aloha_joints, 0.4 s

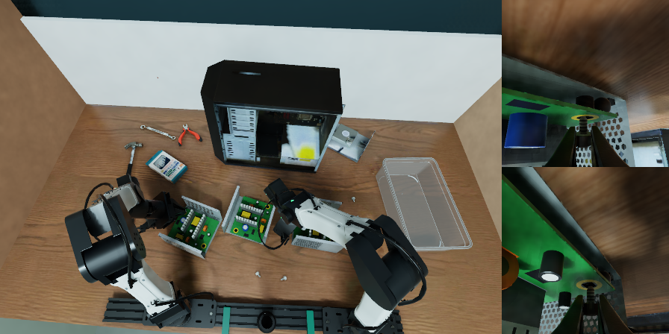R joints 39 108 61 -35 27 -109, 320 -96 37, 39 -27 -88, 58 82 0, 10. L joints 29 109 56 -43 39 -82, 297 301 35, 26 -57 -78, 91 40 1, 10. Camera 6 48 870, 50 3 -87, 6 -100 0
[0.510, 1.894, 0.977, -0.747, 0.678, -1.424, 0.11, 0.677, 1.883, 1.073, -0.615, 0.472, -1.901, 0.11]

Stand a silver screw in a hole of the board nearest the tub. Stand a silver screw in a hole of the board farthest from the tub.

[0.512, 1.903, 0.971, -0.731, 0.678, -1.424, 0.05, 0.676, 1.895, 1.064, -0.605, 0.471, -1.898, 0.05]
